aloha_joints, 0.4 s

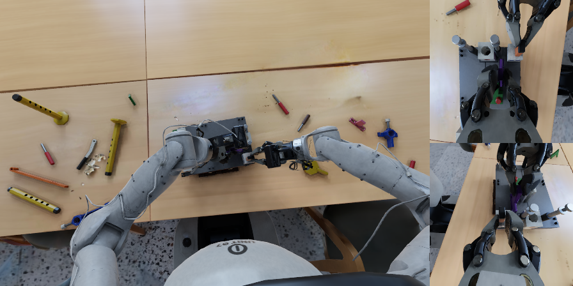R joints -17 -28 -11 -95 -56 -41 -18, 338 -114 117, -2 89 -46, 100 6 6, 13. L joints 52 -68 -40 -99 49 -34 -58, 372 -44 124, 9 -66 -75, -99 -11 -2, 10. Camera 238 32 909, 20 -2 -98, -9 -100 0
[0.905, -1.184, -0.706, -1.721, 0.849, -0.596, -1.018, 0.08, -0.304, -0.491, -0.199, -1.656, -0.981, -0.713, -0.319, 0.11]

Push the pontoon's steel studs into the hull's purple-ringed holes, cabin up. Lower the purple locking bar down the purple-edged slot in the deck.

[0.911, -1.191, -0.696, -1.696, 0.877, -0.606, -0.991, 0.00, -0.300, -0.491, -0.194, -1.650, -0.980, -0.704, -0.317, 0.00]
